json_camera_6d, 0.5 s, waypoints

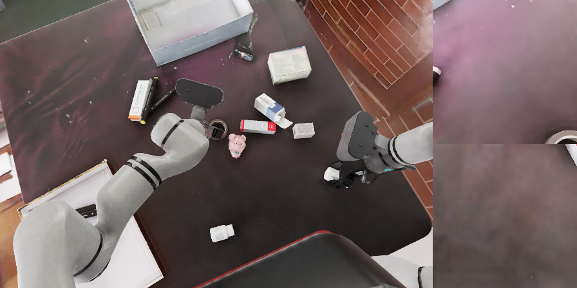R 296 73 709, -21 30 93, 41 -84 36, 49. L -19 -42 777, 14 -10 99, 95 30 -11, 16. Camera 751, -1 -28 -96
{"right": {"position": [0.296, 0.073, 0.709], "rotation": [-0.889, -0.455, -0.056, 0.407, -0.838, 0.363], "gripper": 0.049}, "left": {"position": [-0.019, -0.042, 0.777], "rotation": [0.288, -0.948, -0.135, 0.947, 0.303, -0.107], "gripper": 0.016}}

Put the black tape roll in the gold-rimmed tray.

{"right": {"position": [0.297, 0.065, 0.681], "rotation": [-0.891, -0.450, -0.053, 0.404, -0.842, 0.358], "gripper": 0.049}, "left": {"position": [-0.021, -0.045, 0.779], "rotation": [0.290, -0.947, -0.137, 0.946, 0.305, -0.107], "gripper": 0.000}}
